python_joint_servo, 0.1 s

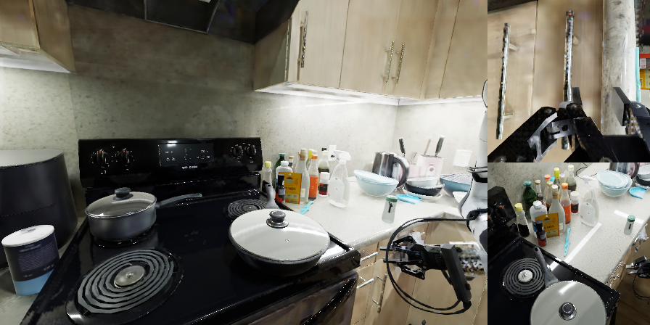R joints -28 45 -19 -124 107 103 -64, 501 -246 -77, 82 43 -38, 40 5 91, 35. Camera 165 467 365, 89 -42 -20, -42 -91 2
arm.servo_j([-0.485, 0.791, -0.336, -2.165, 1.860, 1.792, -1.115])
arm.gripper.move(0.035)

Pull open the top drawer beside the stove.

arm.servo_j([-0.510, 0.862, -0.321, -2.115, 1.875, 1.763, -1.122])
